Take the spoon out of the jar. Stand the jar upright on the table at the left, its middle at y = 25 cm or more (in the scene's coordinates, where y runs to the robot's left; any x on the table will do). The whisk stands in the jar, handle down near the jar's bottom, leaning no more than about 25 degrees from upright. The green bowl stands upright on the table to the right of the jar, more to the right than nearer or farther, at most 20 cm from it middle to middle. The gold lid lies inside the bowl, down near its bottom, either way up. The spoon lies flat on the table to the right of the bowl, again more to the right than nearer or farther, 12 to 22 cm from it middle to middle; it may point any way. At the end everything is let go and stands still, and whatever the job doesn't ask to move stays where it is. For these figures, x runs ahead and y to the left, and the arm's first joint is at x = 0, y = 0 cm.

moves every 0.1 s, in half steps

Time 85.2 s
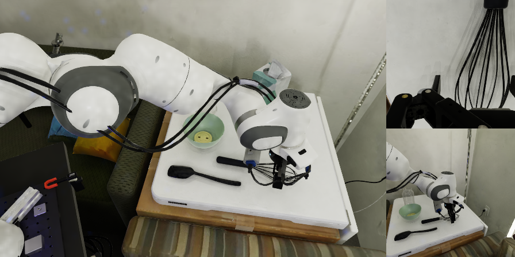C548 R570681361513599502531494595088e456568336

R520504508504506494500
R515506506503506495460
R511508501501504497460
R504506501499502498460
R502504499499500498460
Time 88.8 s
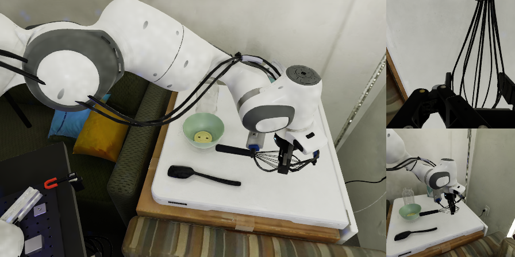C548 R570664361515599504534491594063e453554336

R507502502
R507502502
R509480516504492492490
R515458531509486484490
R515428552515476476490
R506406568520472472490
R491394579524468471490
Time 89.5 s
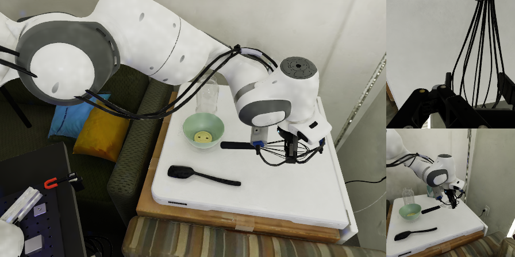C548 R576655369527595513520481596063e452550336

R479388583525466473490
R469388584525464473490
R467390583524464471490
R460394583524464471490
R456398584523464469490
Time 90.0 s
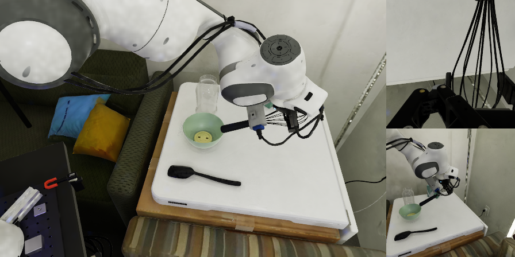C548 R574636387540585535493465593063e448537332

R452400584523464469490
R449402582521464470490
R446404579521464468490
R444404578521464468490
R441406575520464466490
